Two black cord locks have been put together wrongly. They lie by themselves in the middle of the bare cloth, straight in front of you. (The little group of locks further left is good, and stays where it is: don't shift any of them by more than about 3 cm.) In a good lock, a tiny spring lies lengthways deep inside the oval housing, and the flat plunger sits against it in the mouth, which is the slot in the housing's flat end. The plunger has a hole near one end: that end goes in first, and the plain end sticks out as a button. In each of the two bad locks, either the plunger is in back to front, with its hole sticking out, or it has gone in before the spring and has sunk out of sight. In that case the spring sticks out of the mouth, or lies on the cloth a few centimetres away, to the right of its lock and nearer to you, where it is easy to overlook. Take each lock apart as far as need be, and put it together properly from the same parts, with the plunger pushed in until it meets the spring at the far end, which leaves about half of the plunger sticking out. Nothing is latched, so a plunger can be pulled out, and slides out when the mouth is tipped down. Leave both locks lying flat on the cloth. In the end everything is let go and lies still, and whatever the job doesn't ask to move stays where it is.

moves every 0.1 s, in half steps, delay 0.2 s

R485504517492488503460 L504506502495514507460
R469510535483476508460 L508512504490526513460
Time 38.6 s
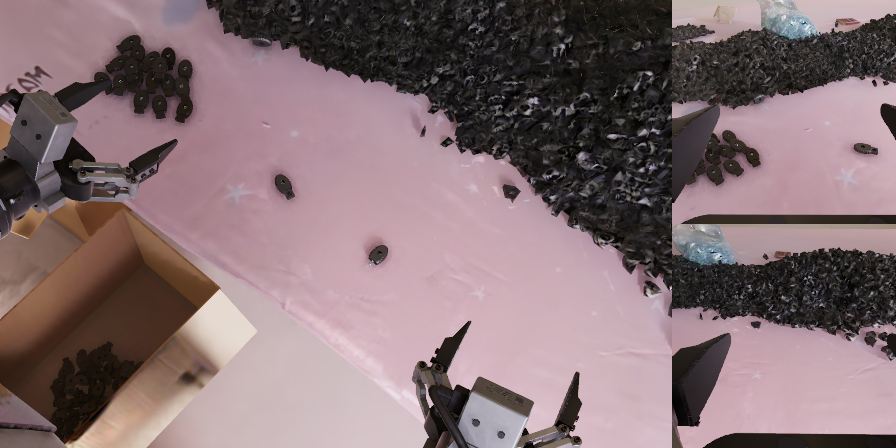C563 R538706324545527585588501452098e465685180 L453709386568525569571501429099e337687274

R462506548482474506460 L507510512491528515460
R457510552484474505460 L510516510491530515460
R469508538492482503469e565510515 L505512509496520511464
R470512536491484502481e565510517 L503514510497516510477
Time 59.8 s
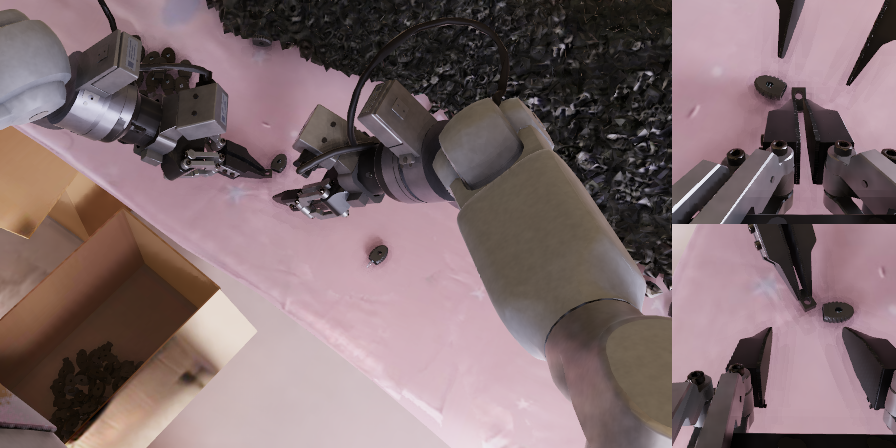C563 R483742383438572532546500589048e545647282 L478743386573568502503499400008e347688338

R511500507500498500500 L502498493500464497500e502524445
R511500507 L502498493500466497500
R510498510 L504498489500466497500
R509498508500498500500 L501500494500464497500
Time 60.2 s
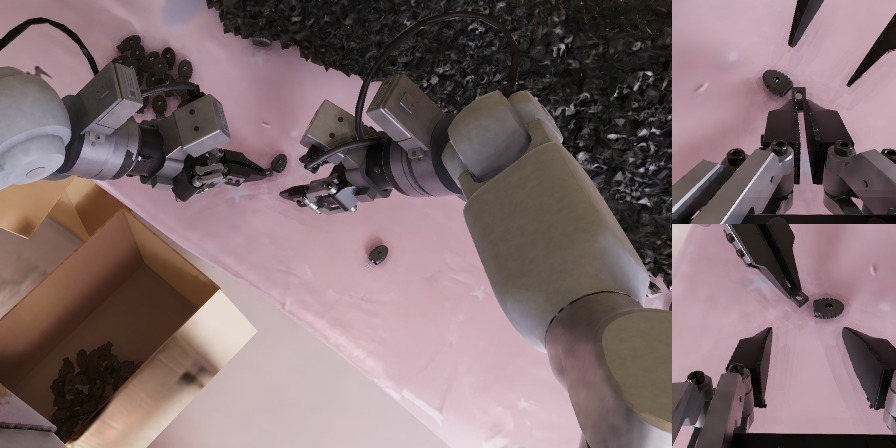C563 R485742384438572531545500589048e544646283 L479743386571567522530499405008e347694326

R509498508 L502500493503466498500
R509500508503498500500 L504502489500466497500
R509500508 L503502490500464497500e531526455
R508502507 L501502494502464499500
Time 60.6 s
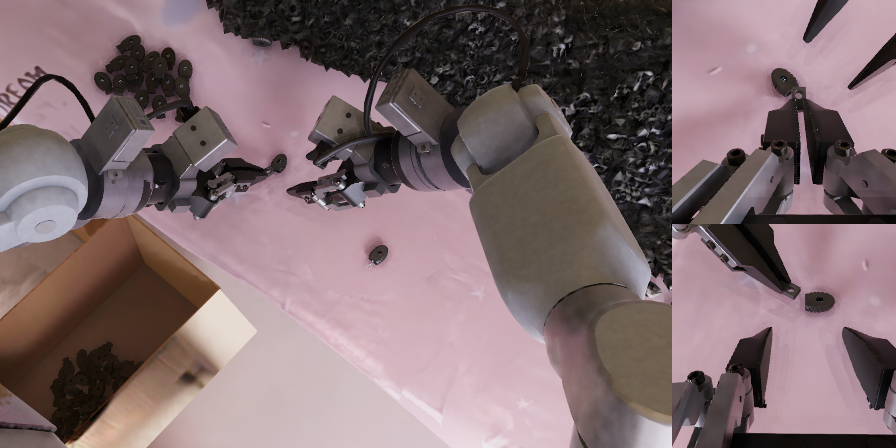C563 R487742386437571531543499590048e543647285 L479743386563565543557499418008e352699315

R504502505500498500500 L504502492500466497500
R502504503 L504508492500470497500
R502504503 L501516494502472499500e530512484
R501504502 L499522493500474500500e524508501
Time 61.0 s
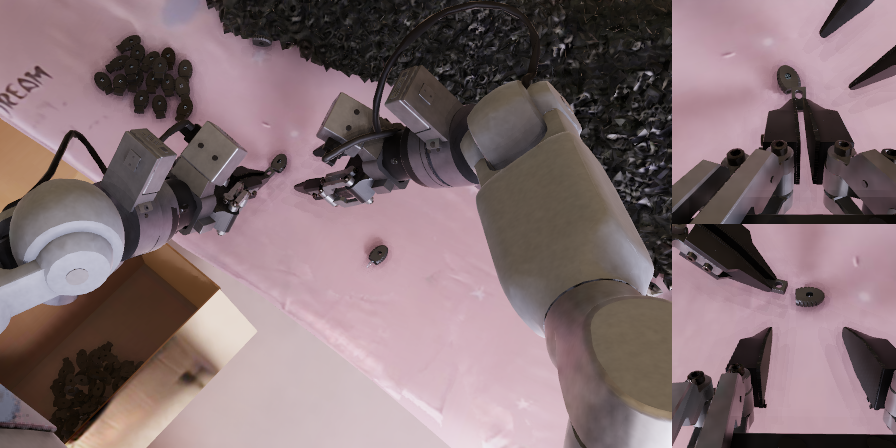C563 R489742386437571531543499590048e542647285 L480743386553563557574498433008e359704306

L500512497501486502500
Re494510502 L502506496
Re496510501
hold
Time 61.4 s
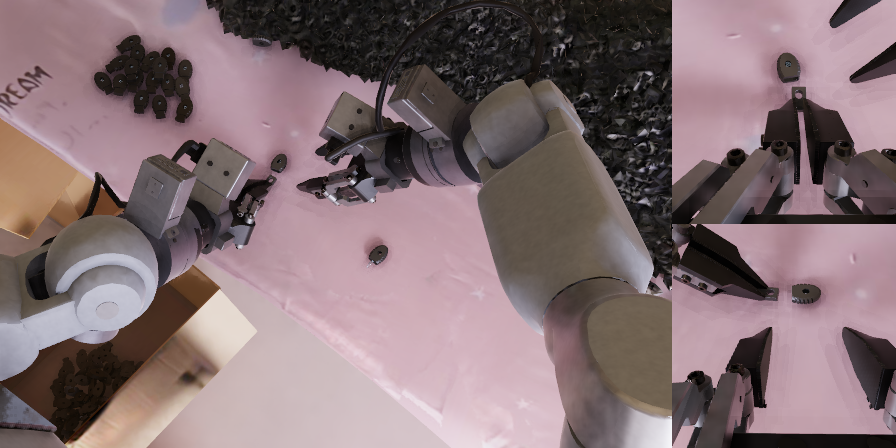C563 R489742387437571530543499590048e542647286 L480745385544563564583498444008e364706303

hold
hold
hold
hold
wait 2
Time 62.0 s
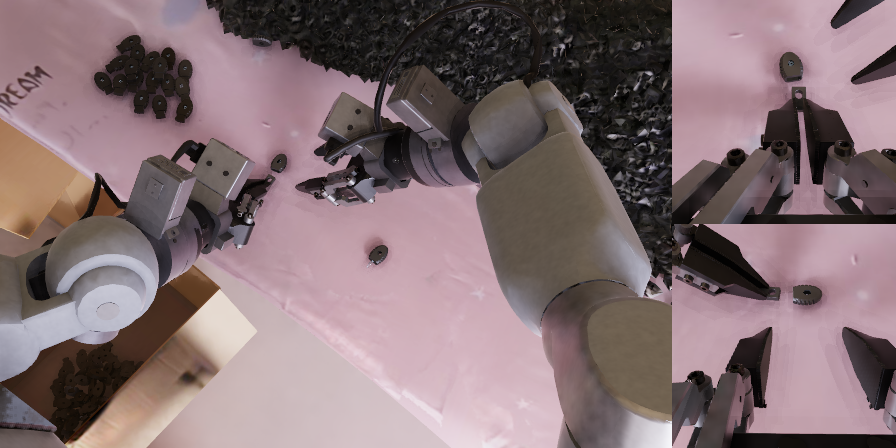C563 R489742387437571530543499590048e542648285 L480745385544563564583499444008e364706303

L502504503
L502508506498502501500
L503506508e486492544
L503504508e483490552
L503502508
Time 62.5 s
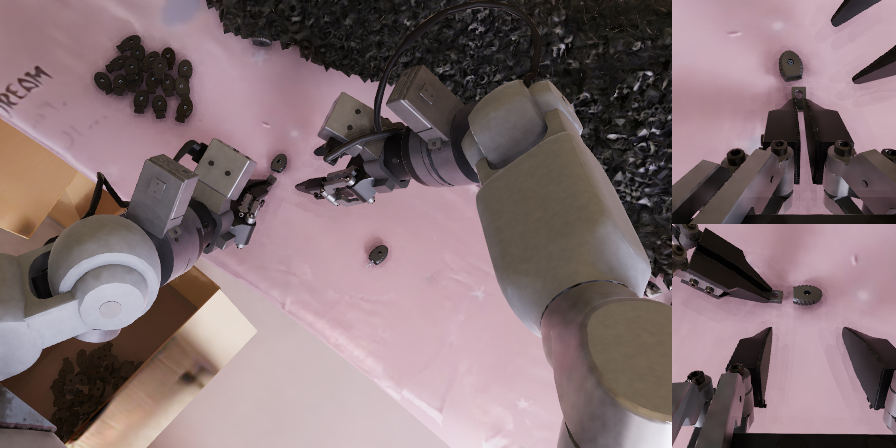C563 R489742387437571530543499590048e542648285 L480746385544563564583498444008e364706305

L505504503
L499504506e489492532
L497504505e484488538
L495502507500502500500
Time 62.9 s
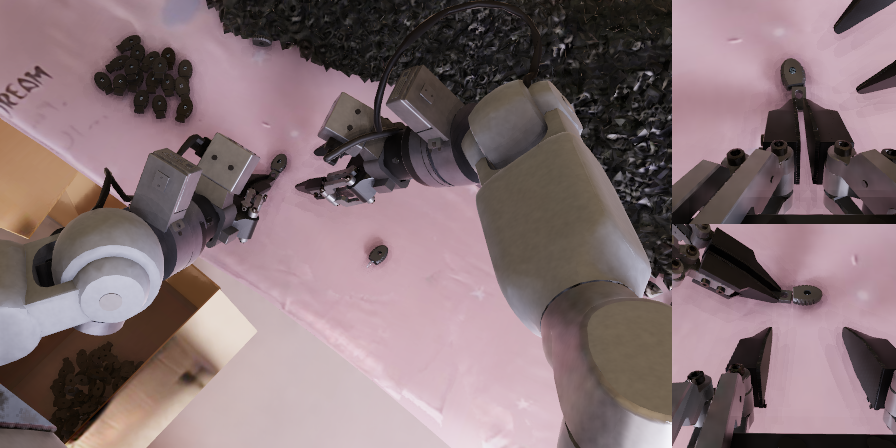C563 R489742387437571530543499590048e542648285 L481746387544563564583498444008e362704312

L497504505502502499500
L497504505503496498500
L497504502503492498500e501496517
L503502500502492499500e508498519
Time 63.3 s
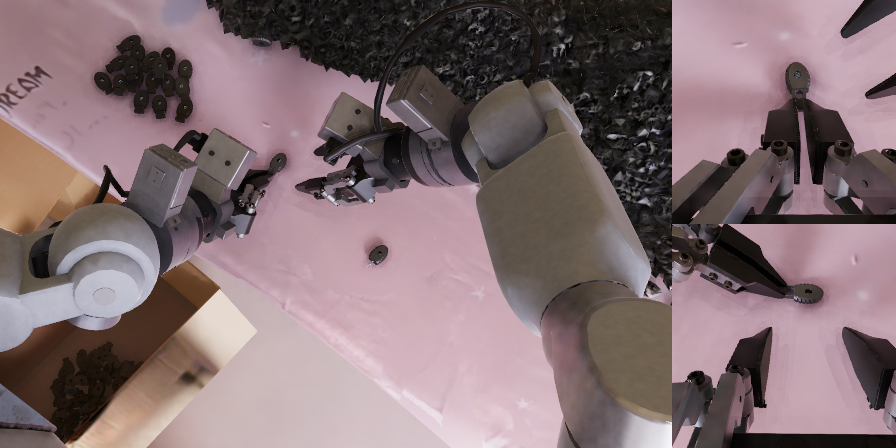C563 R489742387437571530543499590048e542648285 L480746389545562564583498444008e361703316

L505500503503492500500
L506502501
L504502499
hold
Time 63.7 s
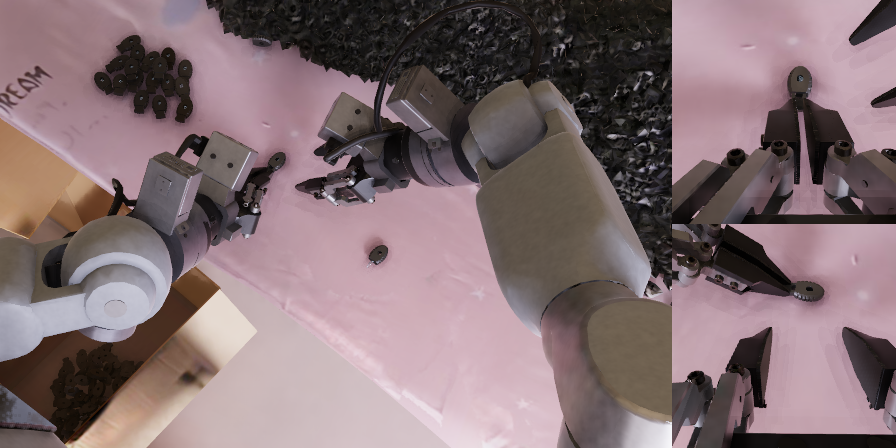C563 R489742387437571530543499590048e542648285 L480746389541560568586498449008e362703318

hold
hold
L500500500500500500517
L500500500500500500517
L500500500500500500513
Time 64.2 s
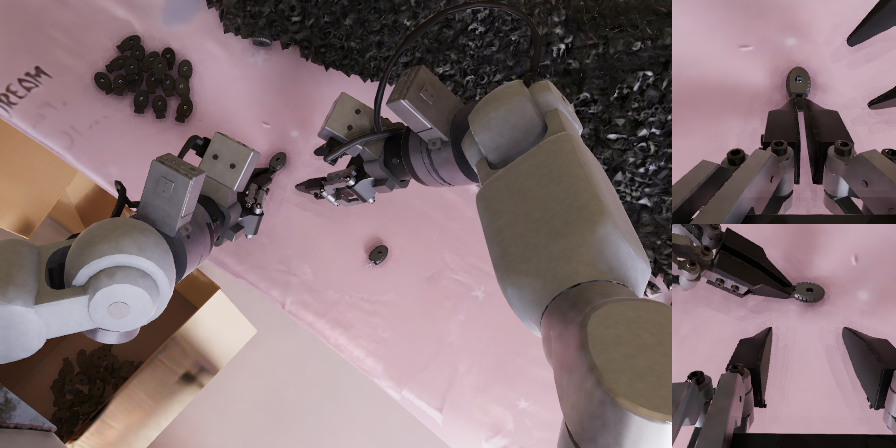C563 R489742387437571530543499590048e542648285 L481746389541560569586498449011e363703318

Le496496511
R485502507500506500500 L494494492e492494512
R467506513500514500500 L490488485
R453504512498516501500 L484480467
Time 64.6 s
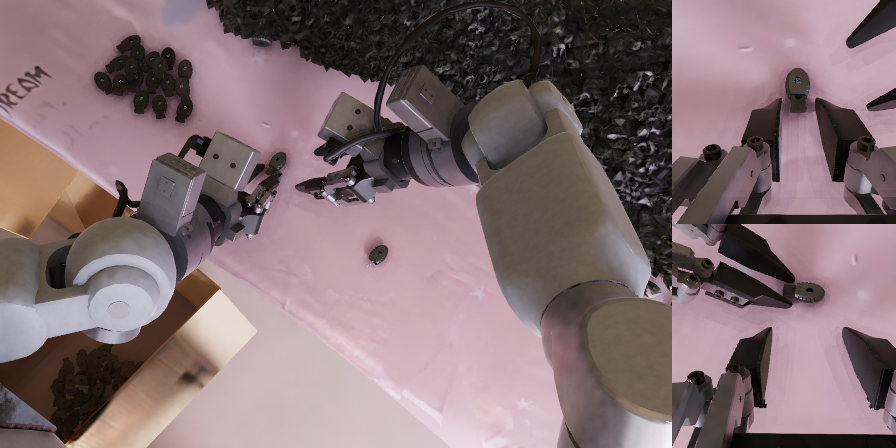C563 R489742387437572531544499590048e542648285 L480746389541560569586498450024e362703318

R456504509498514501500 L479476458
R471500508501508502500 L485482468e477490506
R484504502 L489482476e480490513
R494508502 L488478479
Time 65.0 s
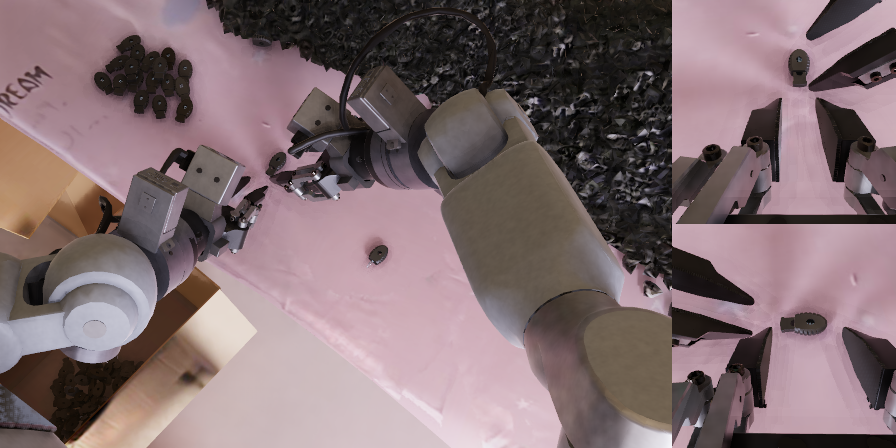C563 R481744390441572537553500585048e542650284 L477743383541560568586499450024e358702316

R497508502 L491480476
R498504504 L495486484
R500504503e498512497 L496488488
R500502503e496512495 L495488491e491492520
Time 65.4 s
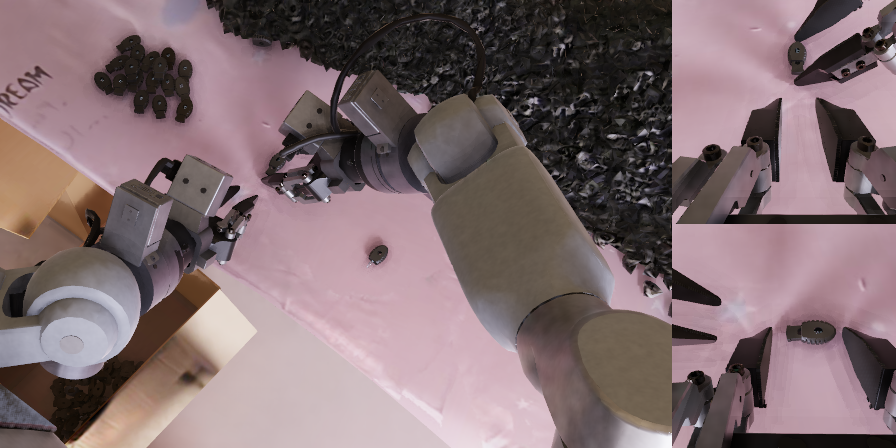C563 R480745390441572537553500585048e541651284 L474740379541560569586499450024e355701317

R498500501500502500479 L498492494e493492523
R500502500500500500479 L501492502
R499502498500500500485 L502494499
L502496499
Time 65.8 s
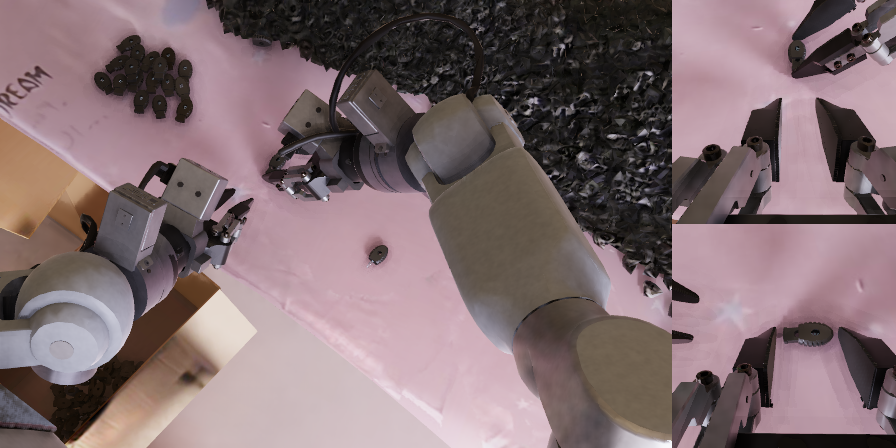C563 R479745391441571538553499585031e541652284 L474739378541560569586499449024e354700319

L502496499
hold
hold
R502502499500500500516
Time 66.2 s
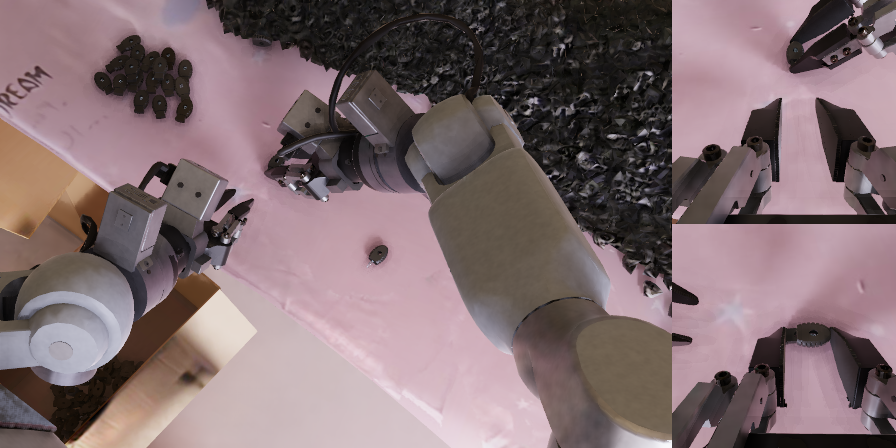C563 R479745391441571538553499585030e541652284 L474739377541560569586499449024e354700319

R502500499500500500516
R502500499500500500512
hold
hold
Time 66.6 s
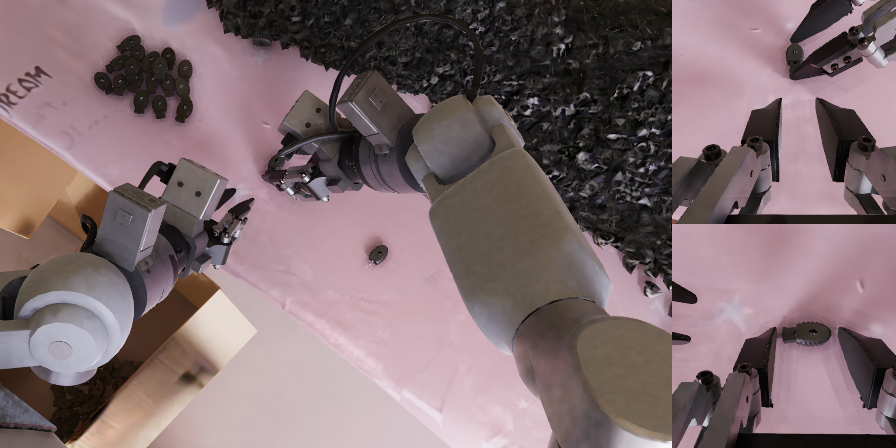C563 R480745391441571538553499584043e541652284 L474739377541560569586498449024e354700319

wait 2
R502496499
R505490496
R506486498
R507480499
R504484502 Le498494520
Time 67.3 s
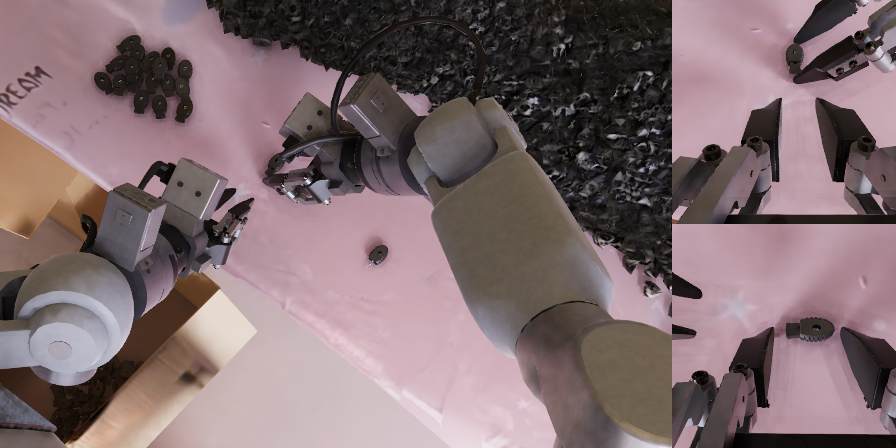C563 R480745390441572537553500585045e541652283 L474739377541560569586498449024e354699320

R501488504 Le498494520
R499490506
R499492506
R499492506
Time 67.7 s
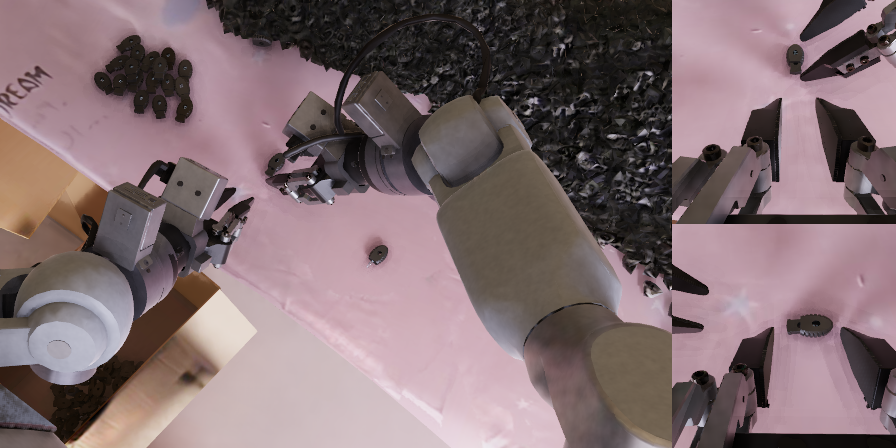C563 R481744389441572537553500585045e542651282 L474738378541560569586499450024e354699322

R499492506
R499494506
R500496503
hold
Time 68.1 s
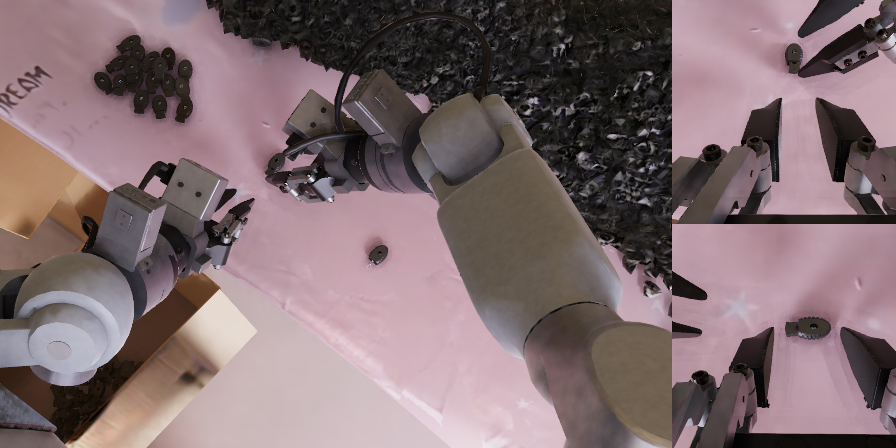C563 R481743390441572538553499585045e542651282 L474739377541560569586498449024e354699322

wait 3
R517490486 L513496494495504504506
R536482471 L528492488491508505506
R555482459 L540486486492506503505
R554484455 L542492485492506503500
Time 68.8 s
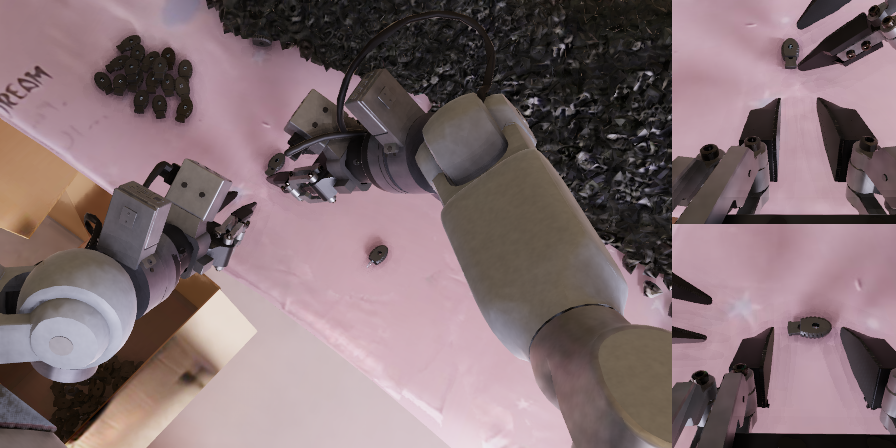C563 R483742388441571538553500585045e544650281 L475739376541563566585499448027e356699323

R537492466 L533498487492506503500e532502531
R538494465 L530502489495504504500e531498536
R545492457 L537502489497504505500
R553494458e521498453 L539504482494506505500
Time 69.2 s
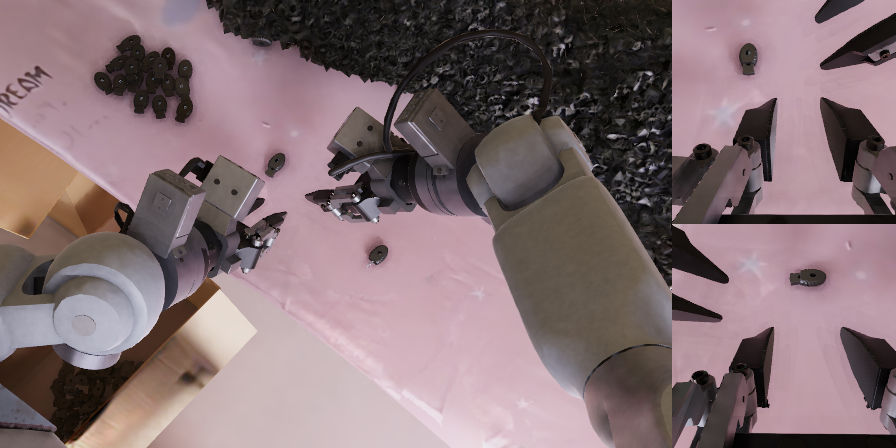C563 R492739381441571538554500584045e550647272 L483737373543567561583498444030e363701325

R549496459e518502452 L539504485494506505500e540502525
R548494457 L539508485494506505500e543498532
R552496456 L542504485495504504500
R554498455 L540510483495504507500
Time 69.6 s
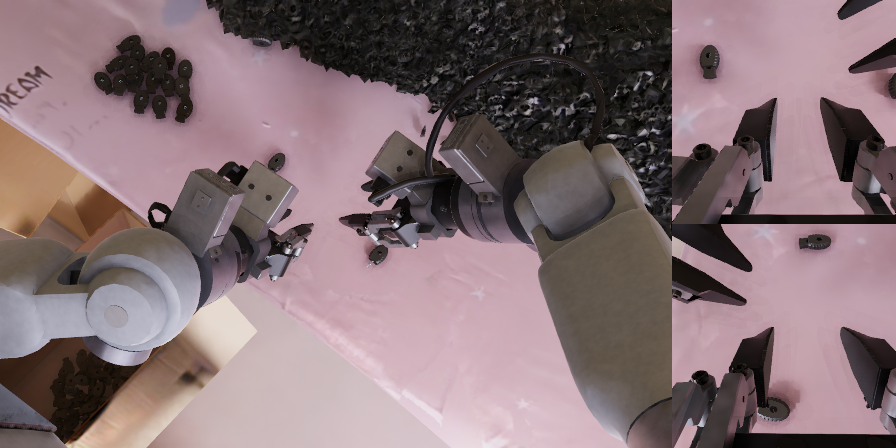C563 R503737372441572538553499585045e554645264 L491738369542571556581498441030e371702330

R555498454 L543512481494506505500e546494532
R550500457 L536510487494506505500e538484544
R544502462 L531508494497506505500
R537502466 L530510489497504505500
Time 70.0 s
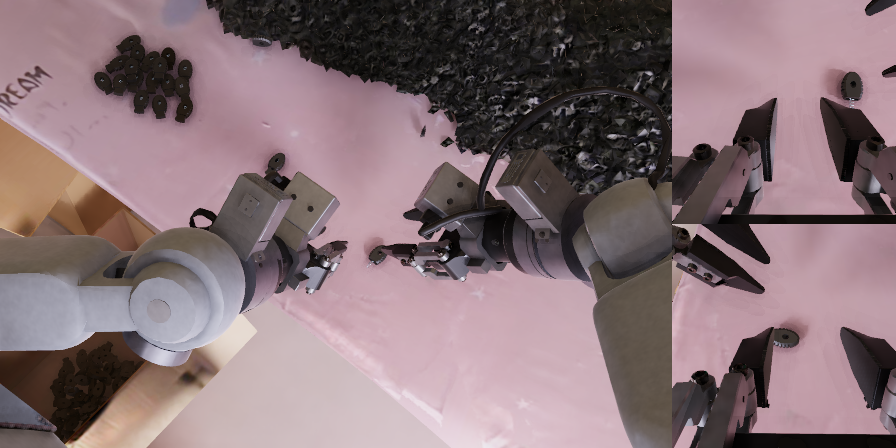C563 R513736363441571538554500584045e557644255 L499740365542575551579497438030e381702334

R535504470e503506472 L526512487497504505500e532484534
R530504476e501506476 L521508491497504502500e524476547
R522504483 L514504502500504503500
R520506484 L512508496498502504500
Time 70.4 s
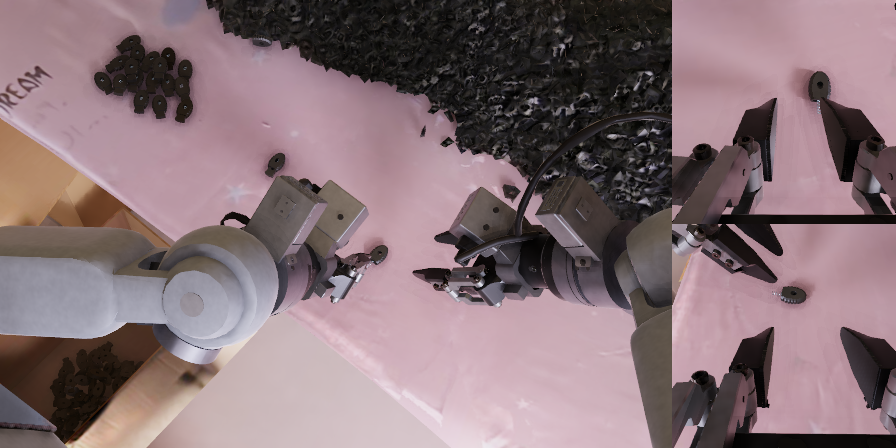C563 R521736357441571538553499585045e558643250 L505741363542578547577498436030e387699340

R517508486 L512508496497502502500e519480533
R514508486 L510508497497502502500e515472544
R514508486 L507504505
R514508486 L508506497500502503500
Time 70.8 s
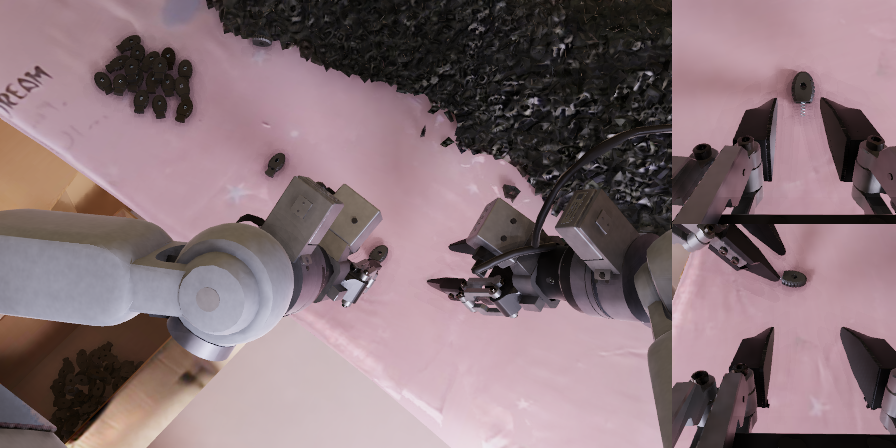C563 R524736355441571538553499585045e559643248 L507743361541580544576497435030e390696345

R513508487 L509508495497504502500e514480527
R510508490 L507504499e513474536
R505506493 L502498506
R502506493
